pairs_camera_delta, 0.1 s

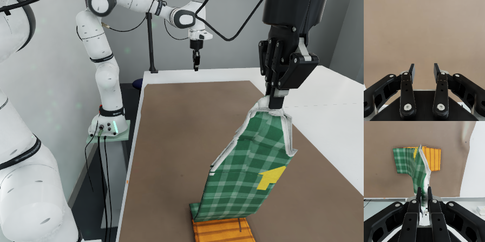R 150 -35 377, 0 88 47, 9 47 -88, 12. L 81 -309 1348, 0 87 49, 5 49 -87, 41. Camera 595, 0 -87 -49

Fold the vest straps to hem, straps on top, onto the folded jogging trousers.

R: position x=-5 y=+41 z=-9 rotation rx=+1.1 ry=-0.1 rz=-0.5 grip=-12 | L: position x=+0 y=+0 z=+0 rotation rx=+0.1 ry=+0.0 rz=+0.0 grip=-1
